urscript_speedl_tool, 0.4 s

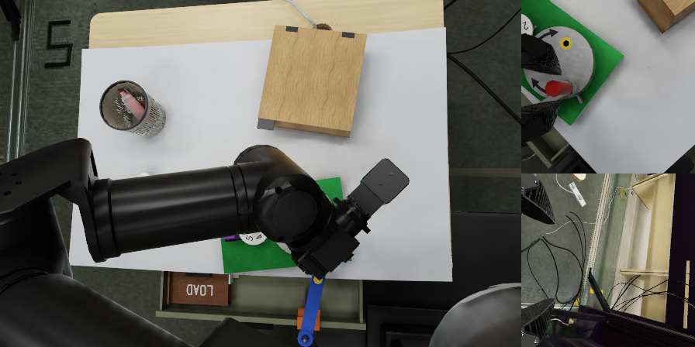R 560 670 323, -20 57 80, 97 0 24, 92. L -9 763 -24, 0 100 0, 69 0 -73, 33. Camera 865, -17 98 10, 99 17 0

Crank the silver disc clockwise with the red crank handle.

speedl(in_tool([0.000, 0.000, 0.000, 0.00, 0.00, 0.00]), a=5) # right
rq_move(0) # right
speedl(in_tool([0.000, 0.000, 0.017, 0.00, 0.00, 0.00]), a=5) # left
rq_move(239) # left
